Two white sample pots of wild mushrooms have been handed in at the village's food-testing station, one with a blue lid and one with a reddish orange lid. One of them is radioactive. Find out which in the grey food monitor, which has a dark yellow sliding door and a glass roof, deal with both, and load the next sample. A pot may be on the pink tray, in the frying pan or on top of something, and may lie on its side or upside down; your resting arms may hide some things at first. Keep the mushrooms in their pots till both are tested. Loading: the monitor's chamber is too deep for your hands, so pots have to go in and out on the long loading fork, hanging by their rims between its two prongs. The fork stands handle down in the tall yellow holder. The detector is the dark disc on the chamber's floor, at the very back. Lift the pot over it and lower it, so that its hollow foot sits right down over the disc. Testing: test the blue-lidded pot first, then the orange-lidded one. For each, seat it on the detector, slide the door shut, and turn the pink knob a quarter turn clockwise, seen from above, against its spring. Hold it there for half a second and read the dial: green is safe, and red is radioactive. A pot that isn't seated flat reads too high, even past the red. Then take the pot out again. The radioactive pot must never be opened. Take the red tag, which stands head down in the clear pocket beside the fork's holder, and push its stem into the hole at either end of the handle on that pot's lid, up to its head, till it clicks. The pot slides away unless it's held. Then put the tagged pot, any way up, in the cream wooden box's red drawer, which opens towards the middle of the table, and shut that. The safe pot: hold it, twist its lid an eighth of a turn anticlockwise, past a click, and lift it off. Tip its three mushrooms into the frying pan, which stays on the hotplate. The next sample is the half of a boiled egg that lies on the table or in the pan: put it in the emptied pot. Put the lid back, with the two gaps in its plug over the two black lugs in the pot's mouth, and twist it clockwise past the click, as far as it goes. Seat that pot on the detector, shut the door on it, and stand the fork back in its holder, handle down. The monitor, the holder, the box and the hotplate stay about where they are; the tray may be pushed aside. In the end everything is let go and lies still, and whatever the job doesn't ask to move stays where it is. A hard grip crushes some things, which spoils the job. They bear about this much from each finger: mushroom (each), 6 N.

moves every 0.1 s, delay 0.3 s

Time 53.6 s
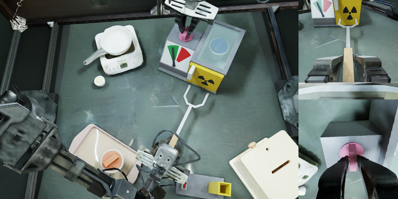C569 R520654366500600500589500454012 L508673283541545579412499547018

hold
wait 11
R500501499500501500538
R500501500501501500538
R500501499500500500526
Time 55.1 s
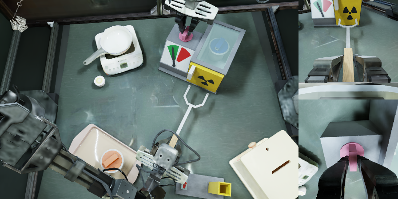C569 R520654366500600500589500453012 L508673283541545579412499547018

R500500499500499500507
hold
hold
hold
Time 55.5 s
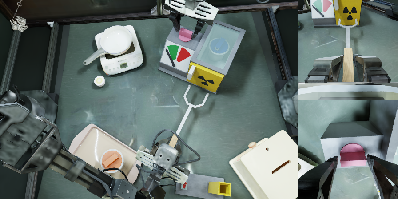C569 R520654366500600500588500453049 L508673283541545579412499547018

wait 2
R500484494
R500469489
R498460469502500500472
R497455451504500500471
R498468431505498500481
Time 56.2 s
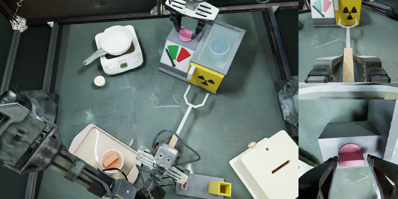C569 R521654365502600499588498453050 L508673283541545579412499547018

R496483423506497501493
R500508434505498500500
R502520446505498500500
R502525468503499500500
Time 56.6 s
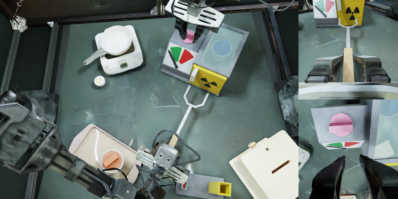C569 R521644348504600503588498452022 L508673283541545579412499547018

R501524485
R499521498
R497522503
R483520511
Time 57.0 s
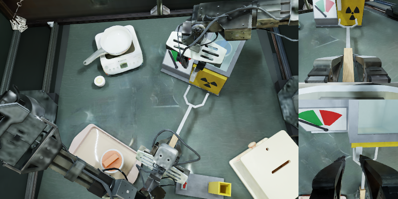C569 R522652331506600508589499455022 L508673283541545579412499547018

R471520517499501497500
R462520523499501496500
R458520524498501496500
R462520522498501495500
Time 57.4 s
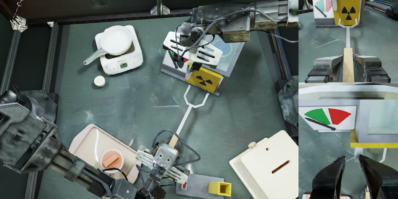C569 R516652333500599510589504455022 L508673283541545579412499547018

R468520520498501495500
R478520514498501495500
R486520509498500495500
R492521505498500496500
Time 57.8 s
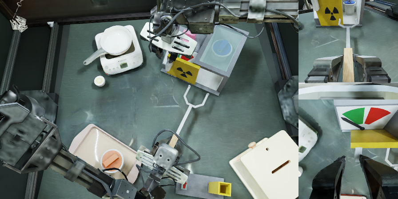C569 R501652341500599510589505454022 L508673283541545579412499547018

R500500500500500500500
R500500500500500500500
R501502499
R501502499
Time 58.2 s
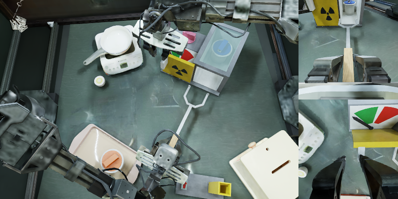C569 R497652343501600509589503454022 L508673283541545579412499547018

R501503499
R501496499
R500490499
R499482500
R497476501
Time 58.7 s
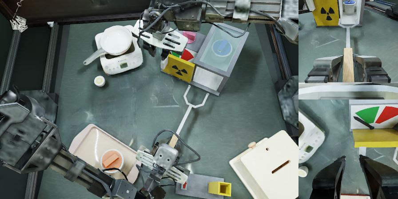C569 R497652343501600509589503455022 L508673283541545579412499547018

R497481501
R496488500
R496490501
R496491501
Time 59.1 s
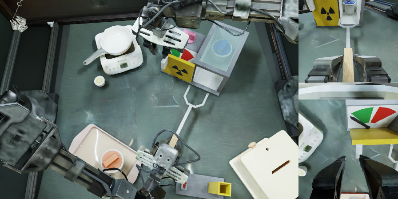C569 R498649343504600509589501454022 L508673283541545579412499547018

R496491500
R496492501
R497493501
R498495500
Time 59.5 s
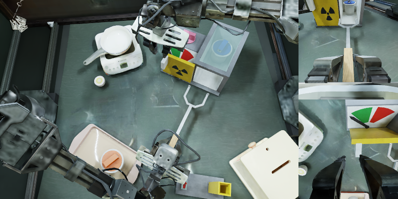C569 R498648343504600509589501454022 L508673283541545579412499547018

R500496501
R500496501
R500496501
R500498500
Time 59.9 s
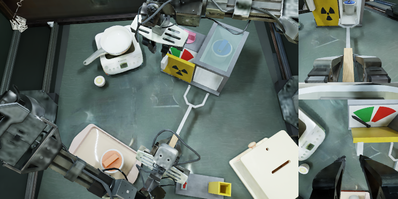C569 R498647343503600509589502454022 L508673283541545579412499547018

R500498500
hold
R500498500
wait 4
L502500499
L503500498
L505499497
L507499495
L505501496
L503503498
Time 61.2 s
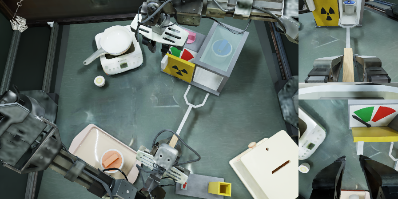C569 R497646343502600509589502455022 L509672282542545579412500547018

L503503501
L505503504
L510503513
L516503523
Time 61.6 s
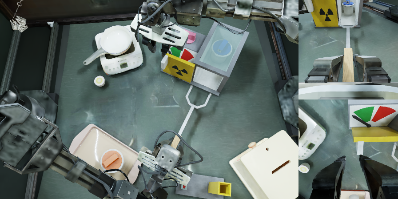C569 R497646343502600509589502455022 L510672282542545579412500547018

L522502537
L525502545
L527503551
L529503552501499500490
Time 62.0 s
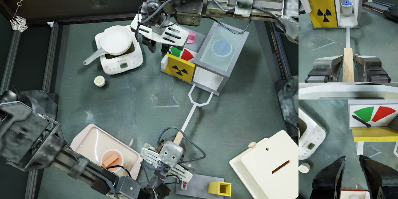C569 R497646343502600509589502455022 L513672285543545578412500548018

L528503548
L527502545
L523502538
L520501533
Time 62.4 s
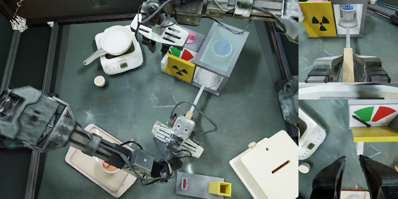C569 R497646343502600509589502455022 L520672300542545579412500547018

L517501526
L515501524
L514501521
L515500522
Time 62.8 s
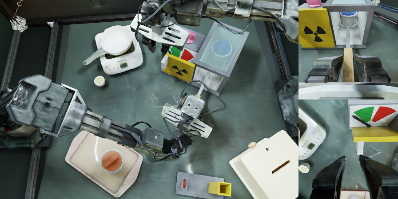C569 R497646343502600509589502454022 L526672314541545579411499546018

L513501519
L510501516
L507500510
L505500506
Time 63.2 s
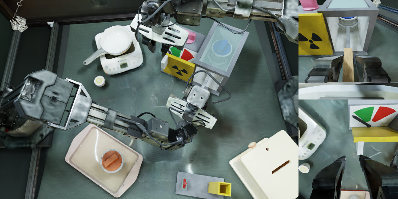C569 R497646343502600509589502454022 L531672321542545579412499547018

L504498503
L504495504
L504490504
L503484504
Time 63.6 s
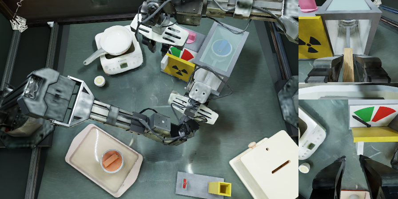C569 R497646343502600509589502454022 L532672324541545579412500547018

L504478504
L504473503
L504475504500499497490
L504481504500499497490
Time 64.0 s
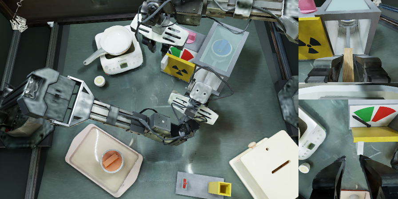C569 R497646343502600509589502454022 L532672324541545579412497547018

L504485503499500497490
L504486503499499497490
L502487500
L500488497
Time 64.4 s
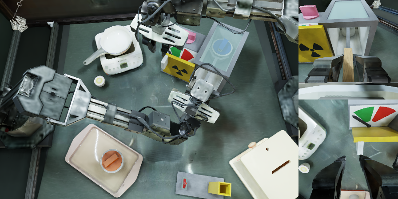C569 R497646343502600509589502454022 L532669324541545579412497547018

L495489487
L491489478
L493491481
L497492488
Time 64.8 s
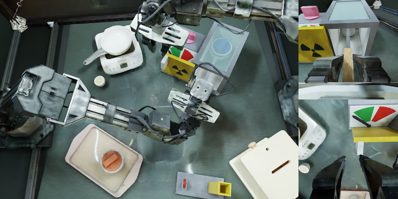C569 R497646343502600509589502454022 L531668324540545580412497547018

L500492497
L500492503
L501492503
L501491503
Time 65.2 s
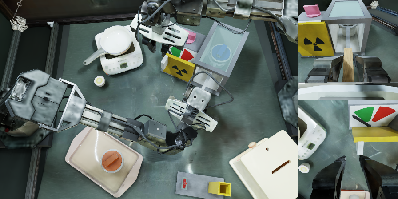C569 R497646343502600509589502454022 L529667317541545579412498547018

L501494503
L500496502
L500499503
L500500502
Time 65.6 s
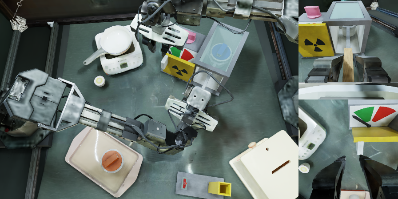C569 R497646343502600509589502454022 L529666317542545579412499547018

hold
hold
hold
hold
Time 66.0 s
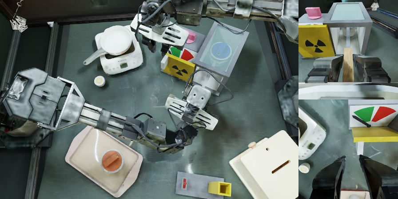C569 R497646343502600509589502454022 L529665318541545579412499547018

L495501490
L489502479
L484504469
L482505460
L480505457
L479504457
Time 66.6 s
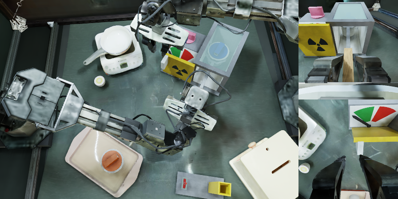C569 R497646343502600509589502454022 L528665317540544580411500545018

L477503456
L476502456
L474500456
L473499457
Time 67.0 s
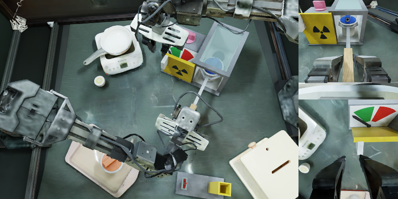C569 R497646343502600509589502454022 L521666302541544580411500546018

L468494465500503501490
L464489471501505501490
L455486482501507501490
L448486491501508501490
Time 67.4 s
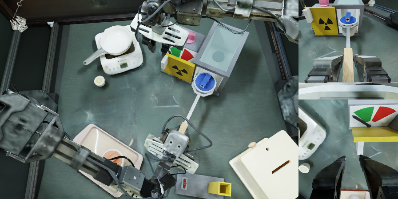C569 R497646343502600509589502454022 L513666288542544579411500546018

L442491496501510501490
L440496498501511501490
L438503497501512502490
L437506497502512503490
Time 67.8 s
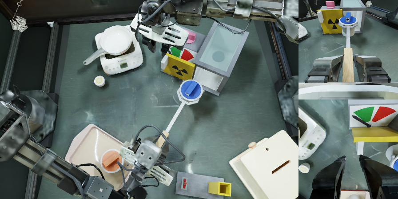C569 R497646343502600509589502454022 L500660282546544577414501551018

L437511499502512503490
L438515501502511502490
L442522501503511502490
L444528503504510503490
